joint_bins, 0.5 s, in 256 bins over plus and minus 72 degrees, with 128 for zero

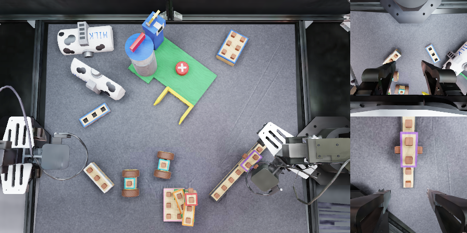R joints 1 -29 49 -2 66 -45, 4 -273 110, 1 2 -100, 69 73 2, 53. L joints -5 -37 36 1 89 -4, -7 305 206, 0 -4 -100, 100 0 0, 53. Camera 2 -9 844, 12 0 -99, 0 -100 0

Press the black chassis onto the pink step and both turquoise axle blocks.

128 136 135 128 113 128 254 128 128 128 128 128 128 255
